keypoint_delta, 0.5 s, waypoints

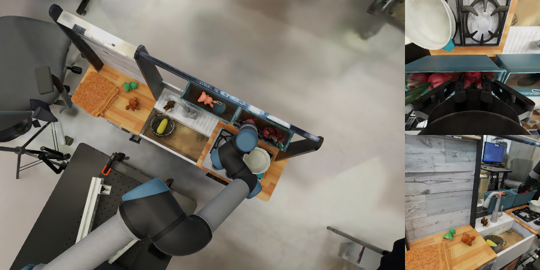R 205 1299 195, 18 93 33, -88 0 47, 38. Camera 1615, 0 99 12, 100 0 0

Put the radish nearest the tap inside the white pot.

R499495498468500517533501482
